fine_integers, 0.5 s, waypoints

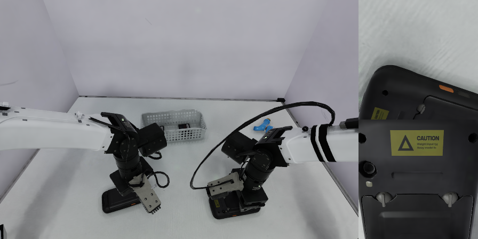R 191 -184 33, -2 9 -100, 98 17 -1, 59. L 204 132 56, 3 0 -100, -66 75 -2, 0. Camera -86 4 589, 76 0 -65, 2 -100 2
19134,-18375,3314,-19689,-23468,-818,5946,20447,13172,5650,-11004,29151,-116,0

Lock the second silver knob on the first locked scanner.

19133,-18376,3316,-19688,-23469,-836,4814,20085,13324,9572,-10907,29354,-70,0
